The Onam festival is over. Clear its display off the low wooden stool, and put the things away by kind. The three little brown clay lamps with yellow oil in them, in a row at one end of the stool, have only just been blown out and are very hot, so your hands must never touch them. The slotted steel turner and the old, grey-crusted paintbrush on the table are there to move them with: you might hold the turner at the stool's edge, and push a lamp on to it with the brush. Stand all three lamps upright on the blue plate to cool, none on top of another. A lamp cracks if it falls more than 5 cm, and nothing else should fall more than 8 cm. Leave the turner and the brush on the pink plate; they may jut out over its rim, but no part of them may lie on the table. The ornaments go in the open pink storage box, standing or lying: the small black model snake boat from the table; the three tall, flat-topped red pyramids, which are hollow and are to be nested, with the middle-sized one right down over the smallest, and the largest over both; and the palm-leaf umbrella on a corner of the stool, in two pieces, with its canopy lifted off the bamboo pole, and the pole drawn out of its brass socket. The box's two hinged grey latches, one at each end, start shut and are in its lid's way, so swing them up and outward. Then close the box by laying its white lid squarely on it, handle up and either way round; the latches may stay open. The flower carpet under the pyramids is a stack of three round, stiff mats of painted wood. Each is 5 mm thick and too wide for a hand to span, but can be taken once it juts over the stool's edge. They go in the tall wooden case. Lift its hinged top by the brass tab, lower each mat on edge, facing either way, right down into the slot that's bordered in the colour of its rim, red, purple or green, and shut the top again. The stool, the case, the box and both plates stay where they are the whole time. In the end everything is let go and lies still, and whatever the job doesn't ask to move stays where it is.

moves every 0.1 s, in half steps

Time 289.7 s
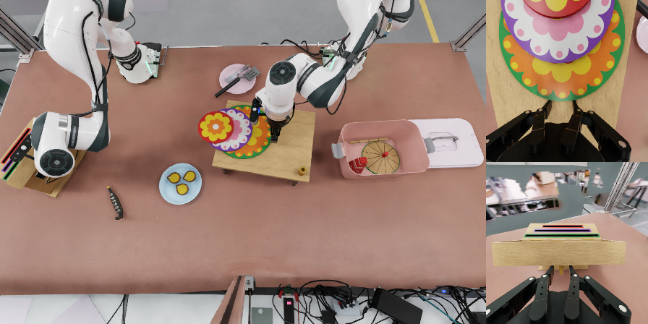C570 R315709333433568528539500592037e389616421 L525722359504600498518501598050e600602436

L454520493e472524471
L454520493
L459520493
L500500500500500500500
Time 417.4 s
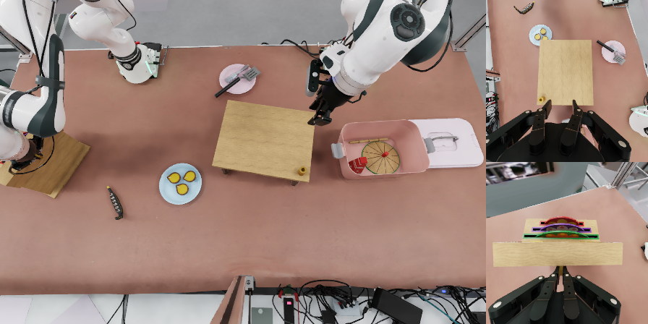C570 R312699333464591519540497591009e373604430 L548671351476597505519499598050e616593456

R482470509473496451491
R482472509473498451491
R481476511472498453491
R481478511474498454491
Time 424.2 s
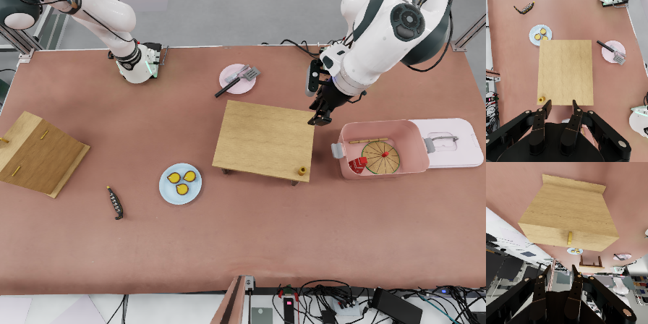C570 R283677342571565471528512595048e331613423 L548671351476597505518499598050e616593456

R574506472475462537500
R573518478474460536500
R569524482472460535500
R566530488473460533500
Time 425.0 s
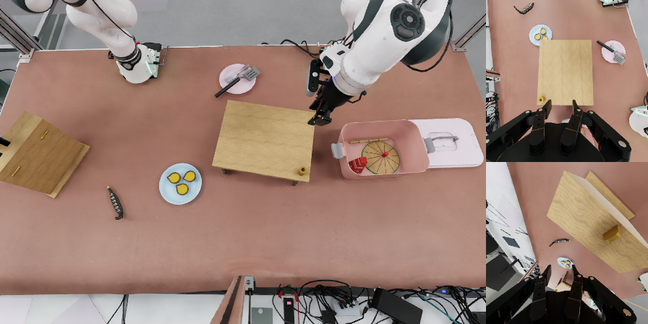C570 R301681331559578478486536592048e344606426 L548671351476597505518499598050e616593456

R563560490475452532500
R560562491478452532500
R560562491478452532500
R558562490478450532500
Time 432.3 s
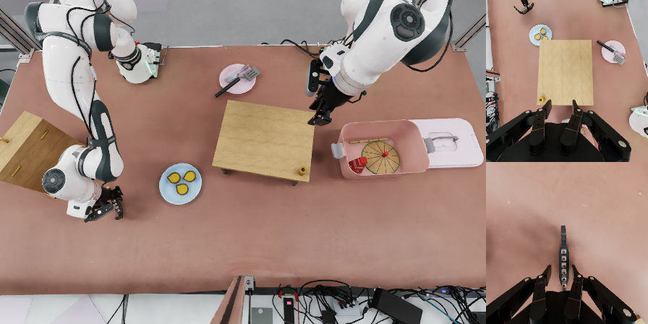C570 R356758303499600502415500448048e375630403 L548671351476597505518499598050e616593456

R500530482
R500526482
R500520482
R502518483
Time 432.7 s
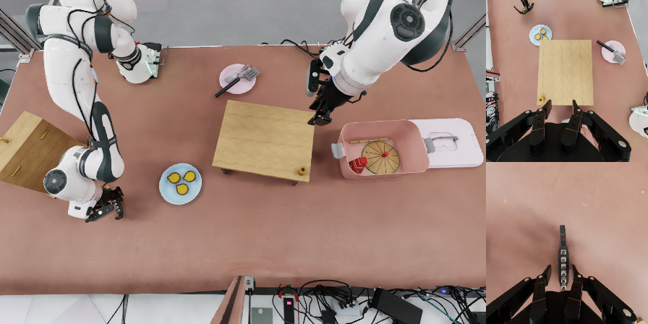C570 R356760303499600502415500448048e375632402 L548671351476597505518499598050e616593456

R502518483
R500518487
R498514490
R496508494
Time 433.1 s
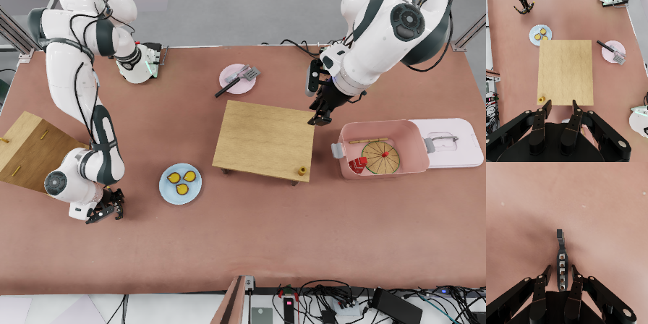C570 R356762301500600500414500448048e375633401 L548671351476597505518499598050e616593456

hold
R498496499
R499494502
R500494504
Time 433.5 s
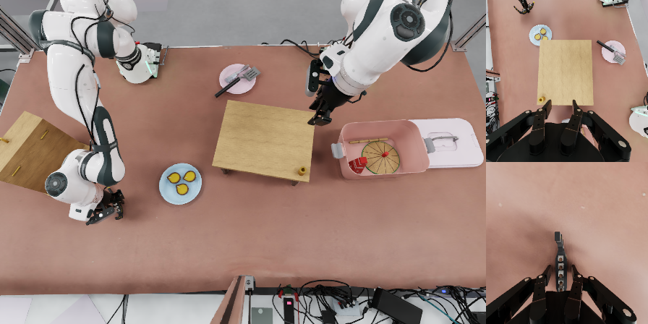C570 R356762300500600500415500448048e375634401 L548671351476597505518499598050e616593456

R500496504
R500496504
R500496504
R502496505
R502496505
R502496505
R502496505
R502496505
R502496505
R502496505
R502496505
R502498505
R501498507
R501500507
R501500507
R501500507
R500500504
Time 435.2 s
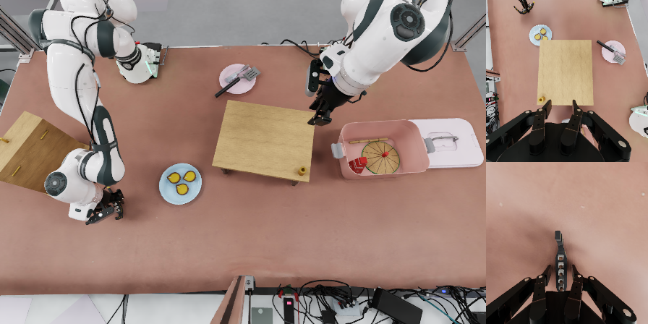C570 R356762301500600500415500448048e375634401 L548671351476597505518499598050e616593456

hold
hold
hold
hold
R501500498500500500460
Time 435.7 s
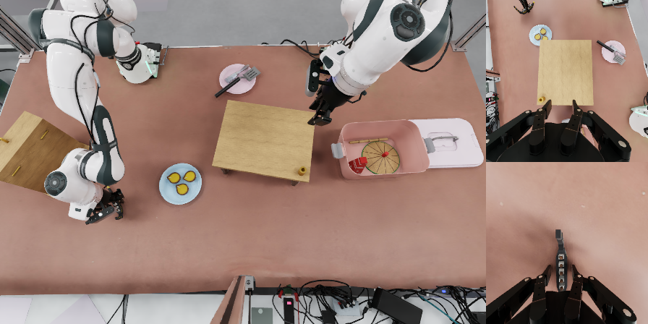C570 R356762301500600500414500448048e375634401 L548671351476597505518499598050e616593456

R501500498500500500460
R501500498500500500460
R501500498500500500469
R501500498500500500476
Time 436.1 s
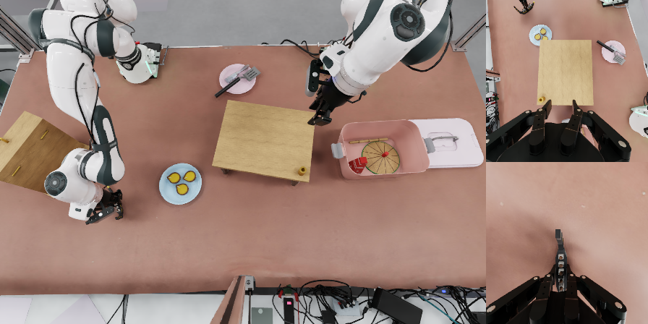C570 R356762301500600500414500448025e375634401 L548671351476597505518499598050e616593456

R501500498500500500476
R501500498500500500476
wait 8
R502456501
R505412503
R527400513500504500490
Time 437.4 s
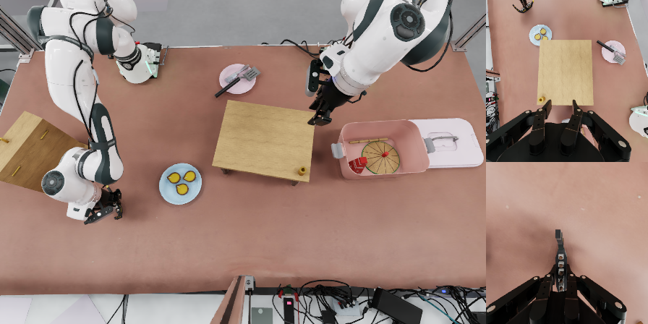C570 R357757301501600500415501448025e376631403 L548671351476597505518499598050e616593456

R549404526499508502490
R560428541501512503490
R568454553502514505490
R567470559503514508490
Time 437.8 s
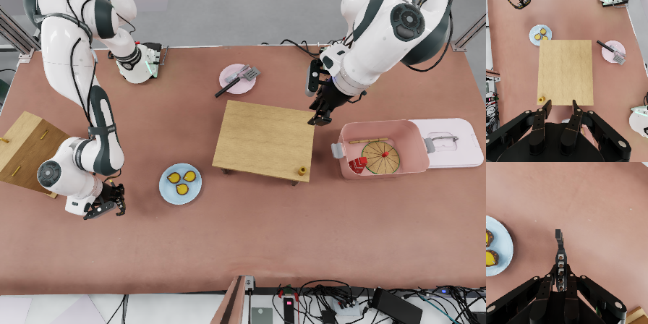C570 R368745304504600500412503452025e379623409 L548671351476597505518499598050e616593456

R564474560502516510490
R540480546500512509490
R539476543498512508490
R540472542498514508490
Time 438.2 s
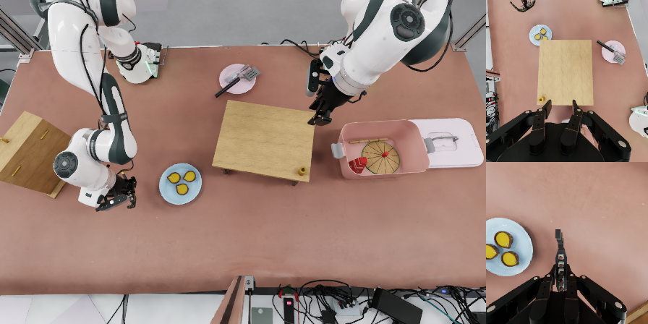C570 R379742310503600502410503457024e383619415 L548671351476597505518499598050e616593456

R550468544498516508490
R539472534496512507490
R544472537496512507490
R546472538496512507490
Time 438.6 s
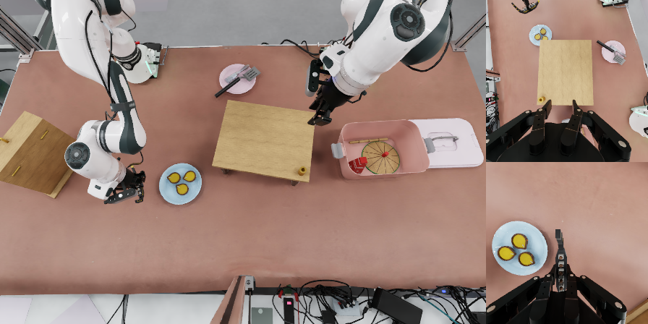C570 R389738316503600502407503463024e385615420 L548671351476597505518499598050e616593456

R553470541496514507490
R539474534496512507490
R543474534496512507490
R546472538496512507490
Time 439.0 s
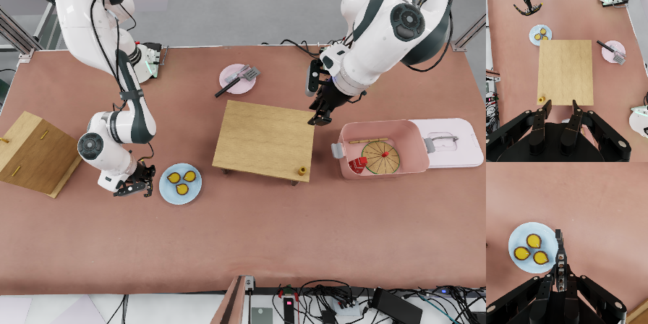C570 R398735320503600502405503468024e387612424 L548671351476597505518499598050e616593456

R554470540496514507490
R540474533496512507490
R543472534496512507490
R545472535498512508490
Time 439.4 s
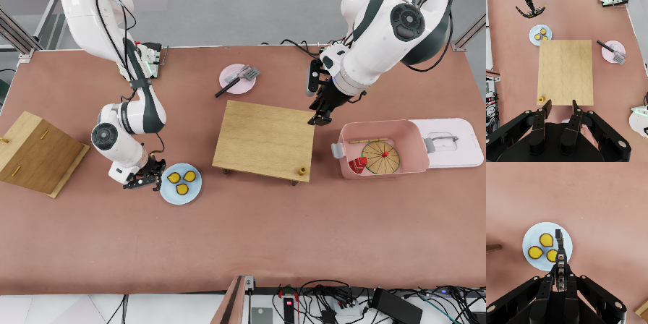C570 R409732326503600501404503474024e388609429 L548671351476597505518499598050e616593456

R554468540498514508490e490476533
R540474533496512507490e490480526
R546472534497512505490
R550472535497512505490
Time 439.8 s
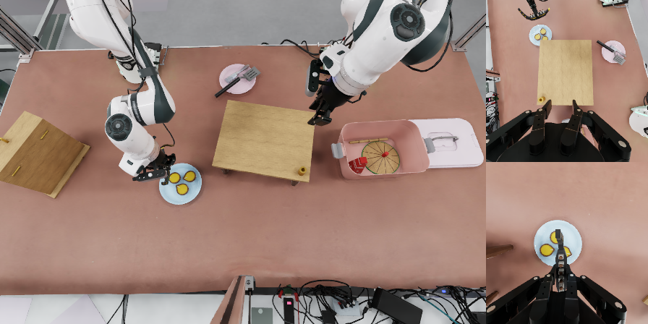C570 R418728331502600502402502480024e389607432 L548671351476597505518499598050e616593456

R560468541497514505490
R547474532497510505490
R550474533496512505490
R552472534496512505490
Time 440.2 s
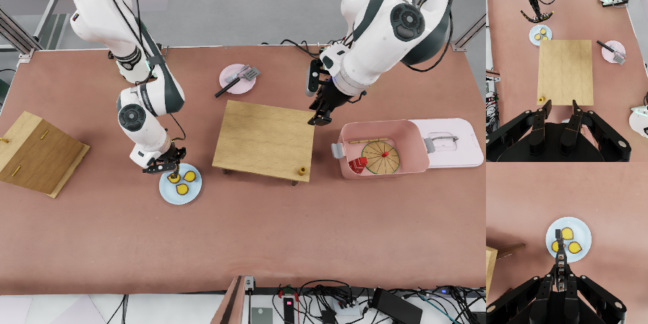C570 R427725335502600502401503484024e389606435 L548671351476597505518499598050e616593456

R559470538496514507490
R545474531496512507490
R550472529495512506490
R554470526495512506490
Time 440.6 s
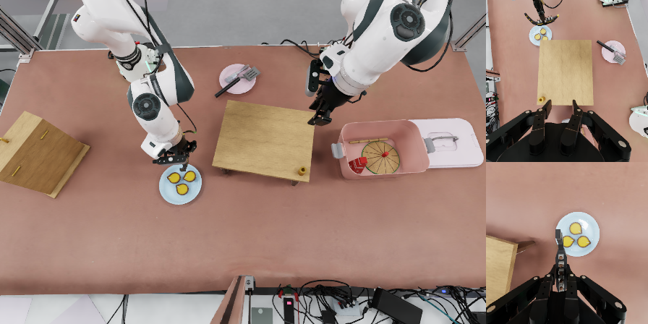C570 R438722342502600502400502491024e390605439 L548671351476597505518499598050e616593456

R563468531495514506490
R548472521496512505490
R553470519495512506490
R557468516495512506490
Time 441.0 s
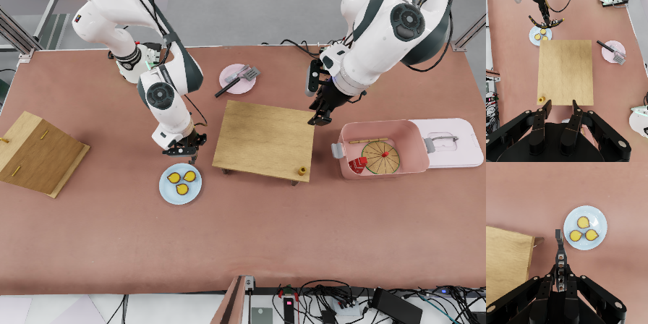C570 R447719348503600503400503497024e391604441 L548671351476597505519499598050e616593456

R567464522495514506490
R554470513495512506490
R557470515495512506490
R559470515494514508490
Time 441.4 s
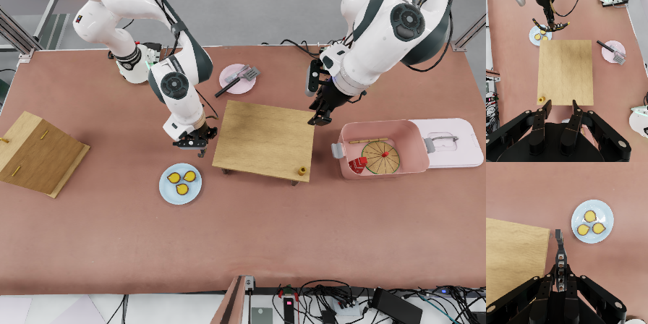C570 R457715353503600503400503502024e393604443 L548671351476597505519499598050e616593456

R569466518494514508490
R556472509492512507490
R560474509492512507490
R562476510492514507490
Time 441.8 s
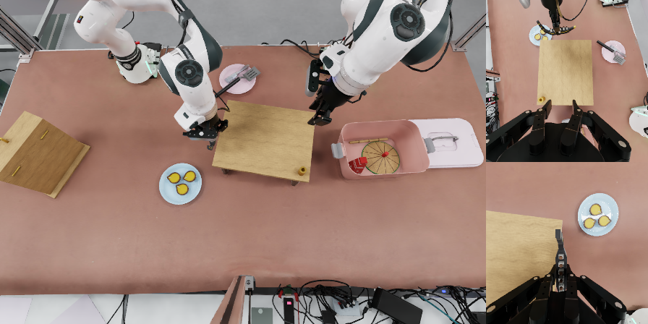C570 R466711359503600504400503508024e394604445 L548671351476597505519499598050e616593456

R569474514494516508490
R556482503492512507490
R563494504492512507490
R566506501491512509490
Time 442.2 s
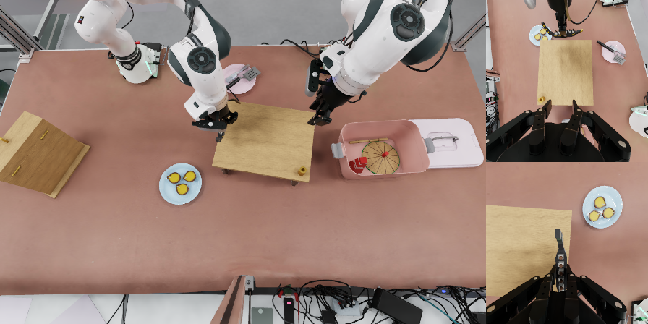C570 R475707365504600504401503513024e396604447 L548671351476597505519499598050e616593456

R559514498491512509490
R547532490491510509490
R532546480492508507490
R518552473492506507490
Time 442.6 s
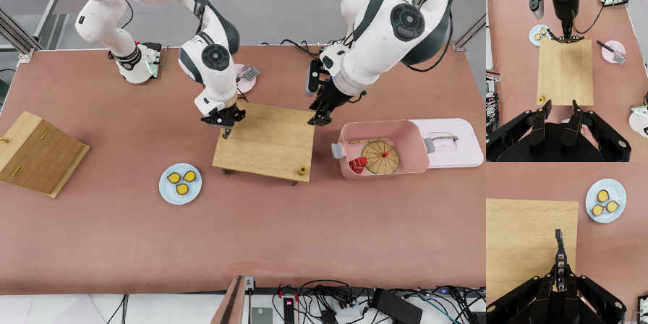C570 R481710368502600504401501516024e399606447 L548671351476597505519499598050e616593456

R515550469493504505490
R518542469492504503490e522524477
R519532469491504500490e519520480
R519528469491504500490
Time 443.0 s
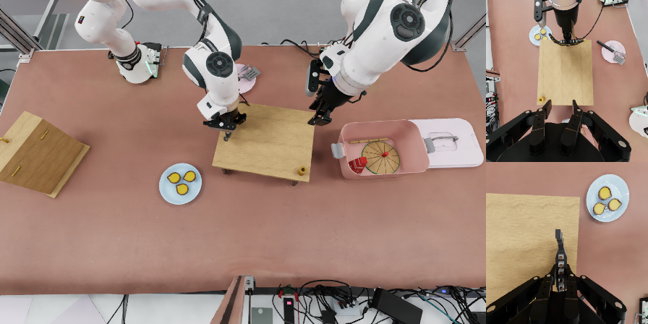C570 R481715368500600504401500517024e401608446 L548671351476597505519499598050e616593456

R515526469491504500490
R514528471490504502490
R514532471490504502490
R513530473491504500490
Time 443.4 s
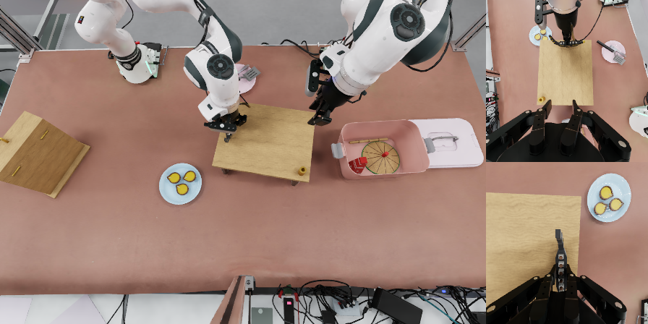C570 R481717368500600504401500517024e402609445 L548671351476597505519499598050e616593456

R511526472491504500490
R510520474493504501490
R510516474493504501490
R511514477493504501490
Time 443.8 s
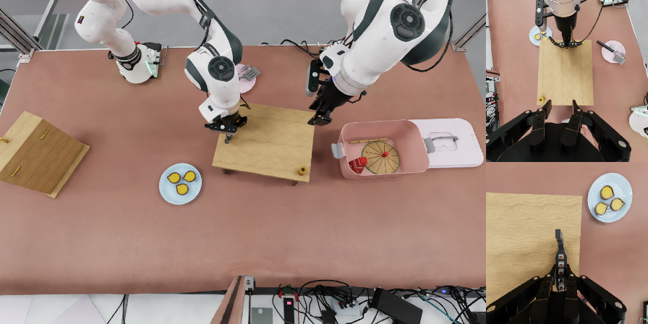C570 R482718367501600503402500518024e403609445 L548671351476597505519499598050e616593456

R509512478493502501490
R507508481495502502490
R504504487
R503500490
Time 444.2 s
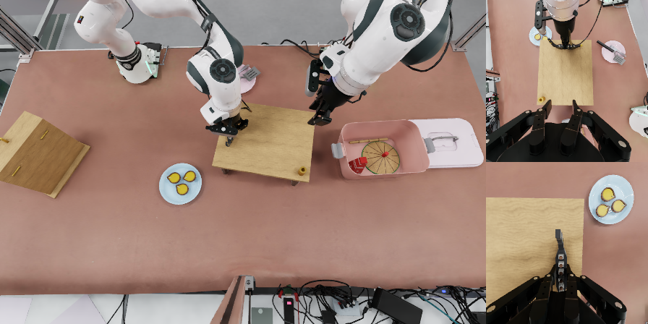C570 R483720365500600501402500519024e404610444 L548671351476597505519499598050e616593456

R503496495
hold
hold
R496498503
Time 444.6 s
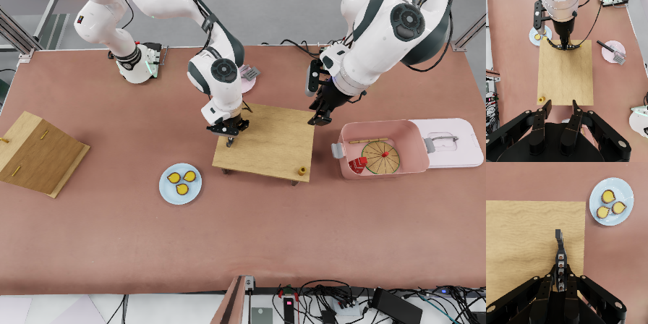C570 R483720364500600500402500519024e404611444 L548671351476597505519499598050e616593456

R496500505
R496500505
R496500505
R496500505
R496500505
R496500505
R496500503
hold
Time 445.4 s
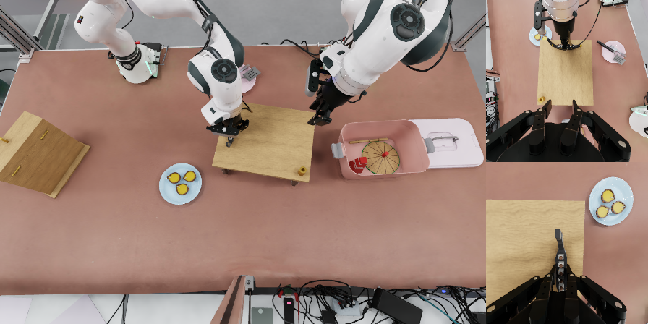C570 R483720364500600501402500519024e404611444 L548671351476597505519499598050e616593456

hold
R499500502500500500524
R499500502500500500524
R499500502500500500524
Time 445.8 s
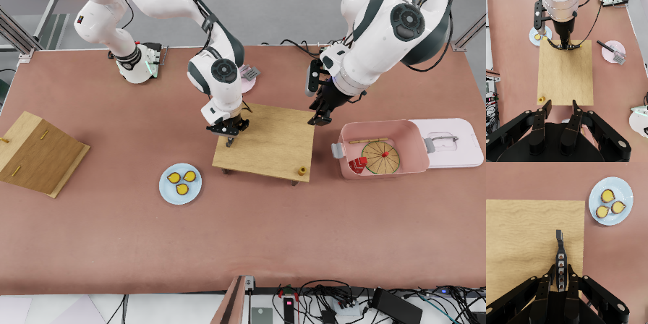C570 R483720364500600501402500519038e404611444 L548671351476597505519499598050e616593456

R499500502500500500517
hold
hold
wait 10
R499450502
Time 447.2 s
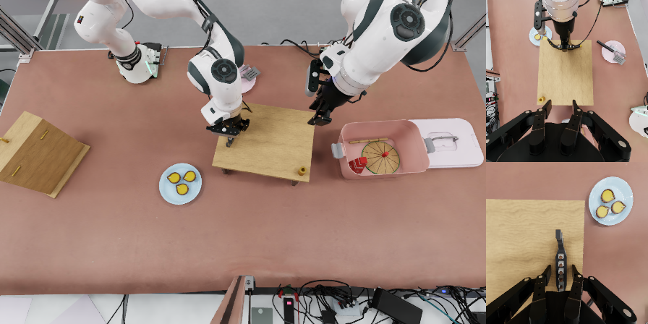C570 R483720364500600501402500519049e404611444 L548671351476597505519499598050e616593456

R499402502
R492362503
R486340502
R460366505
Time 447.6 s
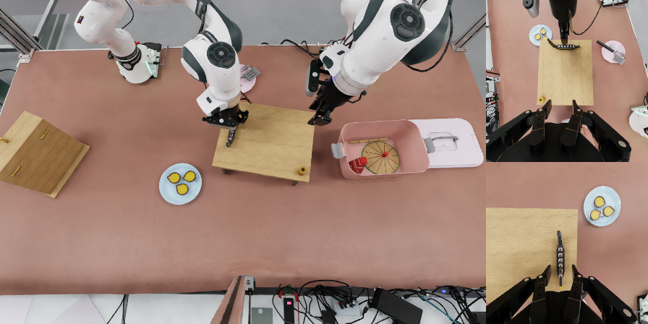C570 R481703365499600501402499519049e399607446 L548671351476597505519499598050e616593456

R439402510
R431440513
R419468521
R412482526
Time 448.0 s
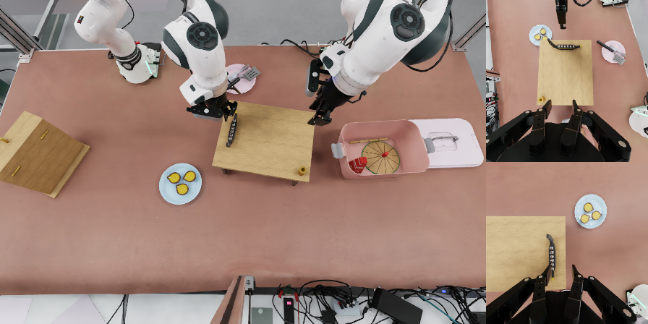C570 R471693365499600500402499520049e390601449 L548671351476597505519499598050e616593456

R404486529
R425486526
R425484526498496495500
R423482525496496494500
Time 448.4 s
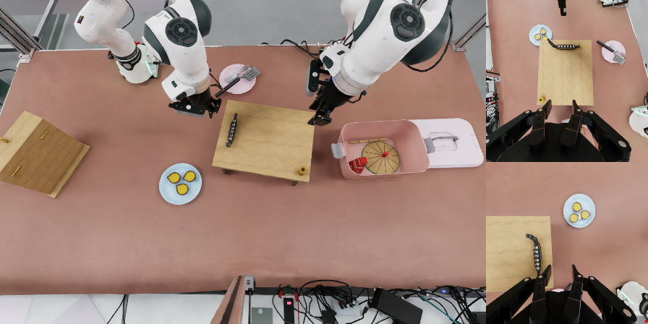C570 R460692367497600502402497521049e382597452 L548671351476597505519499598050e616593456

R417482524497496492500
R432484520497496492500
R430482521497496492500
R426482520497494492500
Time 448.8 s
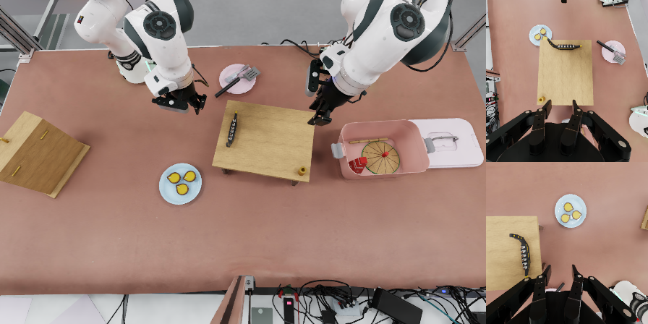C570 R447690371496600501402496520049e371594456 L548671351476597505519499598050e616593456

R417480520497496492500
R433484514497496492500
R428482516498496490500
R425480517497494492500
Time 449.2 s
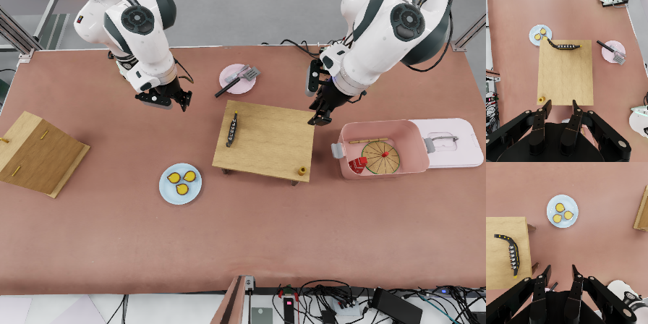C570 R435688373497600501402496521049e361592460 L548671351476597505519499598050e616593456

R415480519497494492500
R432480516497494492500
R428478520499494493500e431502546
R422478522499494493500e431504551
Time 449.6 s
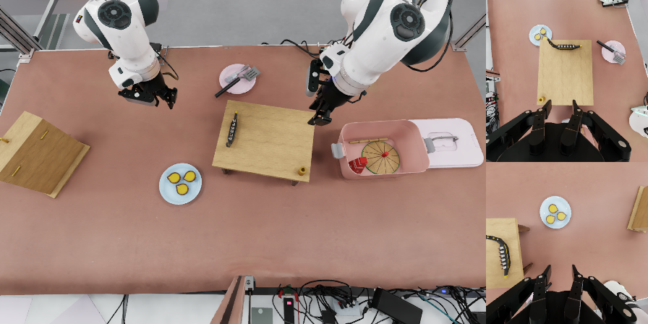C570 R424686375498600501402498521049e351592464 L548671351476597505519499598050e616593456

R413478522498494495500
R428478520498494495500
R437478520498494495500
R446478520498494495500
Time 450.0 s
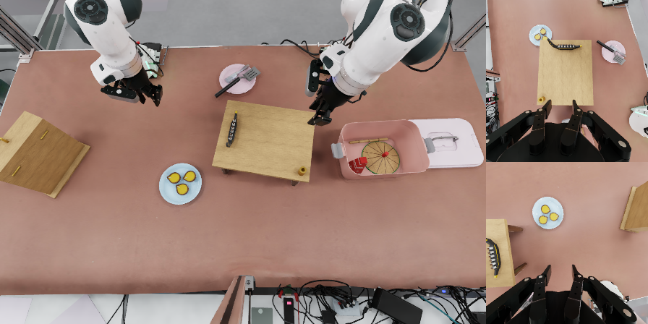C570 R413685376498600501402498521049e344593470 L548671351476597505519499598050e616593456

R452482517500494496500
R457484515500494496500
R465486512500494496500
R471486508497494496500
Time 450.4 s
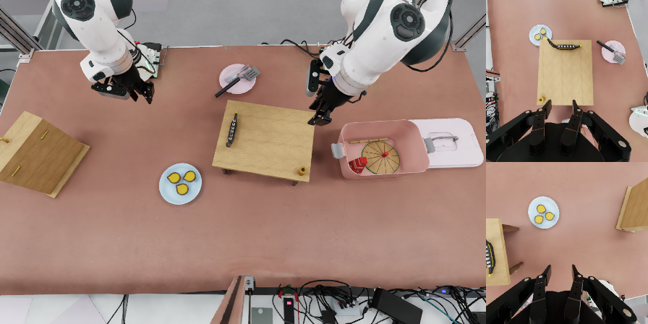C570 R407683378498600501402498521049e339594473 L548671351476597505519499598050e616593456

R474486507497494496500
R477486506498494495500
R477486506500494496500
R477486506500494496500
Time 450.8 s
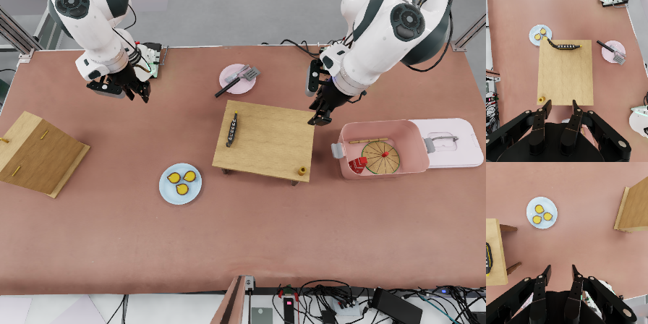C570 R404683379498600501402498521049e337594475 L548671351476597505519499598050e616593456

R479488506500494496500
R487488505498494495500
R492490503498494495500
R495490502498494495500
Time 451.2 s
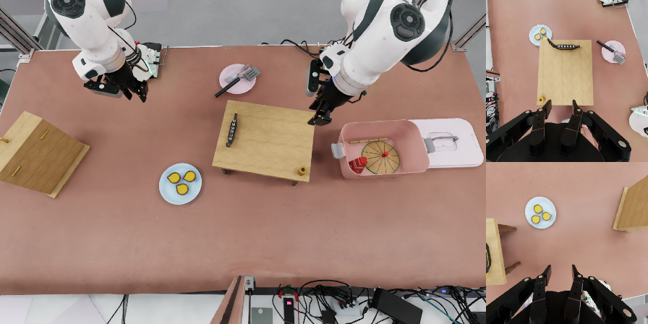C570 R402683379498600501402498521049e336594476 L548671351476597505519499598050e616593456

R497490501498494495500
R497490501497496496500
R497490501
R497494501
